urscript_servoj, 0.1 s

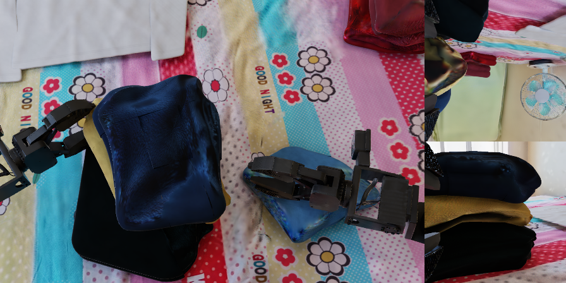R joints -7 -39 13 -87 -115 58 7, 418 -98 130, 38 91 -17, -7 -15 -99, 52. L joints -40 31 -11 -39 82 69 -38, 569 204 127, 55 -83 -8, 5 -7 100, 62. Camera 155 2 819, 44 -4 -90, -8 -100 0
servoj([-0.1230, -0.6837, 0.2223, -1.5212, -2.0119, 1.0169, 0.1242]) # right
rq_move(95) # right
servoj([-0.6946, 0.5351, -0.1838, -0.6767, 1.4228, 1.2020, -0.6654]) # left
rq_move(63) # left

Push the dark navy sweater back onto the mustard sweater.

servoj([-0.1288, -0.6648, 0.2340, -1.5261, -2.0056, 1.0048, 0.1088]) # right
rq_move(93) # right
rq_move(174) # left
